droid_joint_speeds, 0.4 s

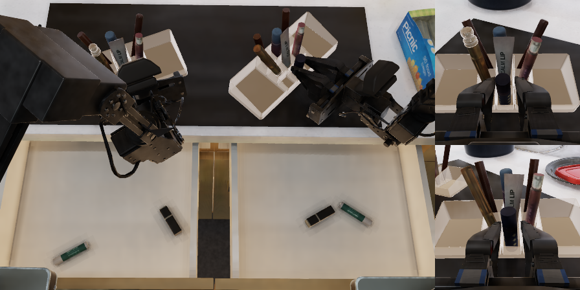R joints -5 65 18 -54 -79 6, 474 -171 49, 68 72 -13, 73 -69 0, 24. L joints -41 51 23 -70 -65 15, 441 145 68, 85 38 -37, 41 -91 -1, 24. Camera -13 -8 810, 39 -1 -92, 1 -100 2

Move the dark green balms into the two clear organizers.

[-0.10, -0.04, 0.11, -0.09, -0.05, -0.03, 0.63, -0.10, -0.04, 0.08, -0.09, -0.04, -0.03, 0.64]
